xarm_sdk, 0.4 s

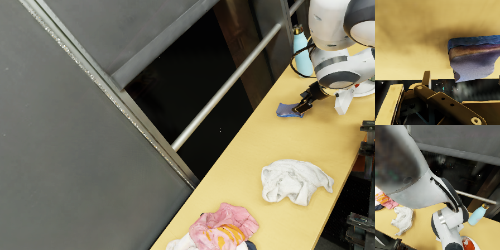R 622 -363 41, 76 -8 -64, 11 99 0, 88. Camera 310 365 743, 69 -44 -58, -72 -52 -46
arm.set_servo_cartesian([621.7, -362.7, 40.6, 179.9, 50.0, 173.8])
arm.set_gripper_position(849)

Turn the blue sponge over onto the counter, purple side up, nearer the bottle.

arm.set_servo_cartesian([604.3, -366.0, 102.5, 178.6, 39.3, 169.2])
arm.set_gripper_position(848)
